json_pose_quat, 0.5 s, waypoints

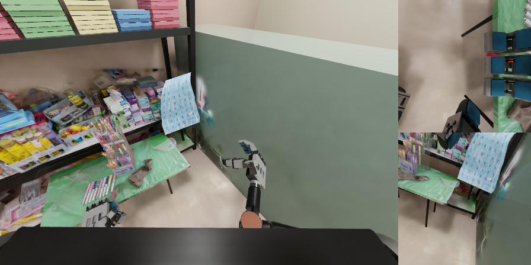R 532 -169 320, 40 72 -57, -63 66 40, 140, tips -102 -33 150, -162 -198 129, -134 -218 126, -104 -235 124. L 354 424 64, 7 -11 -99, 55 84 -5, 17, tips -99 71 132, -89 99 125, -63 114 122, -35 125 114. Base. Camera 127 -2 885, 73 0 -69, 0 -100 1
{"right": {"position": [0.532, -0.169, 0.320], "rotation": [0.328, -0.242, 0.851, 0.330], "gripper": 0.140, "thumb": [-0.102, -0.033, 0.150], "index": [-0.162, -0.198, 0.129], "middle": [-0.134, -0.218, 0.126], "ring": [-0.104, -0.235, 0.124]}, "left": {"position": [0.354, 0.424, 0.064], "rotation": [0.051, 0.283, 0.957, -0.041], "gripper": 0.017, "thumb": [-0.099, 0.071, 0.132], "index": [-0.089, 0.099, 0.125], "middle": [-0.063, 0.114, 0.122], "ring": [-0.035, 0.125, 0.114]}, "base": [0.000, 0.000, 0.000]}

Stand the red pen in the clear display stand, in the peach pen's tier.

{"right": {"rotation": [0.327, -0.243, 0.852, 0.330], "gripper": 0.142, "thumb": [-0.102, -0.034, 0.150]}, "left": {"position": [0.381, 0.491, 0.054], "rotation": [0.002, 0.044, 0.994, 0.103], "gripper": 0.029, "thumb": [-0.100, 0.069, 0.134], "index": [-0.095, 0.108, 0.132], "middle": [-0.067, 0.121, 0.128], "ring": [-0.039, 0.133, 0.121]}}
